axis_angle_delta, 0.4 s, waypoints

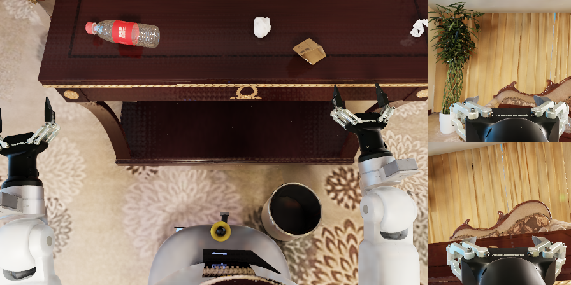R 515 -305 118, 99 12 6, 13 -98 -12, 103. L 422 431 176, 98 18 10, 17 -98 7, 103. Camera 96 20 785, 37 1 -93, 2 -100 0

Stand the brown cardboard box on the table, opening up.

right position: 2.8 0.5 1.2; rotation: -0.87 0.49 0.07 10.0; gripper: 8.9
